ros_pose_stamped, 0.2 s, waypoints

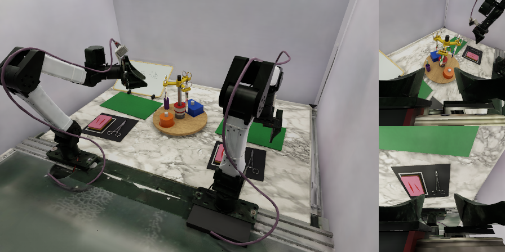R 275 -353 112, 19 -3 -98, 3 -100 3, 87. L 331 157 224, 58 -81 -7, -80 -59 9, 87. Camera -473 -370 673, 75 29 -59, 37 -93 0
right_pose: {position: {x: 0.2749, y: -0.3528, z: 0.1115}, orientation: {x: 0.995, y: 0.015, z: 0.096, w: 0.016}}
right_gripper: {position: 0.0866}
left_pose: {position: {x: 0.3306, y: 0.1566, z: 0.2244}, orientation: {x: 0.665, y: -0.303, z: 0.592, w: 0.339}}
left_gripper: {position: 0.0867}

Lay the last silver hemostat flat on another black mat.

right_pose: {position: {x: 0.2507, y: -0.3475, z: 0.1153}, orientation: {x: 0.998, y: 0.014, z: 0.068, w: 0.001}}
right_gripper: {position: 0.0876}
left_pose: {position: {x: 0.3305, y: 0.1566, z: 0.2243}, orientation: {x: 0.665, y: -0.303, z: 0.592, w: 0.340}}
left_gripper: {position: 0.0875}
